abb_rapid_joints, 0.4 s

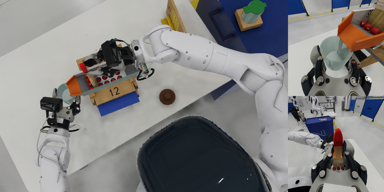R joints -24 -56 34 -87 -28 -32 12, 513 36 392, 29 95 -7, 96 -29 1, 26. L joints 59 -55 -56 -82 52 -20 -1, 547 138 190, 72 -66 -19, -67 -74 5, 75. Camera 195 47 1314, 16 -11 -98, -56 -83 0
T_ROB_R: MoveAbsJ [-24.2,-55.5,33.9,-86.8,-27.7,-31.8,11.6], vmax, fine, tool0;
T_ROB_R: g_MoveTo 25.9;
T_ROB_L: MoveAbsJ [58.9,-54.9,-56.4,-81.8,51.9,-20.3,-0.6], vmax, fine, tool0;
T_ROB_L: g_MoveTo 74.9;

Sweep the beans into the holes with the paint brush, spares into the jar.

T_ROB_R: MoveAbsJ [-23.7,-56.7,33.6,-86.3,-27.8,-31.3,12.0], vmax, fine, tool0;
T_ROB_R: g_MoveTo 0.0;
T_ROB_L: g_MoveTo 35.1;
